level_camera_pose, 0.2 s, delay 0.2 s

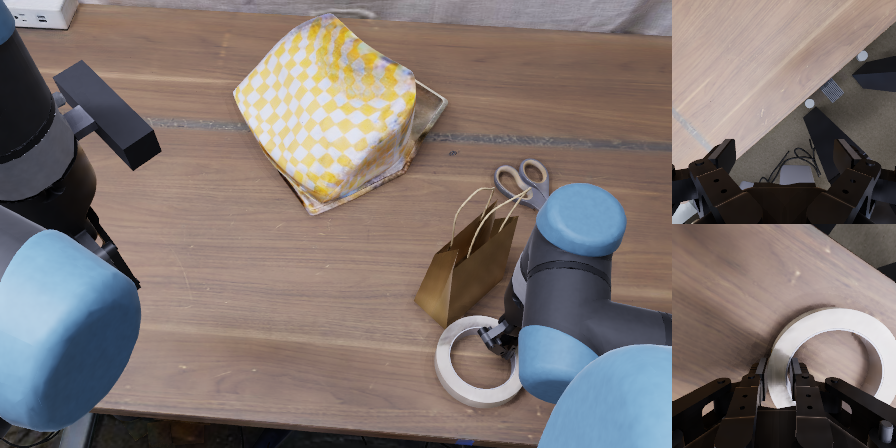R 229 823 349, 0 100 0, -90 0 -43, 19. L -210 521 297, 1 100 4, 68 2 -73, 85. Camera 847, 0 84 54, 100 0 0
R557706337500600500410500457019 L447630324501600504568502427085

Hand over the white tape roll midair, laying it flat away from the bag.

R559702336500600499410500456000
